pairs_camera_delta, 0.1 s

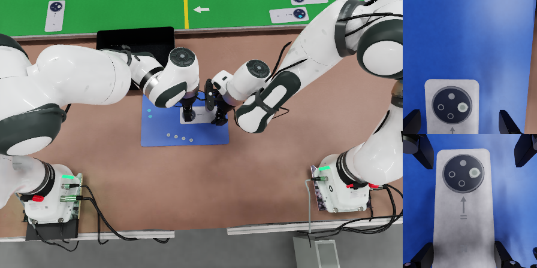R 49 -82 1098, -34 30 89, -5 -95 31, 73. L -52 -100 1075, 0 31 95, -4 -95 31, 90. Camera 1029, 0 -31 -95

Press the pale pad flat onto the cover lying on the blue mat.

R: position x=+0 y=+0 z=+0 grip=-14 | L: position x=+1 y=-1 z=+1 rotation rx=+0.3 ry=+0.1 rz=+0.3 grip=-1
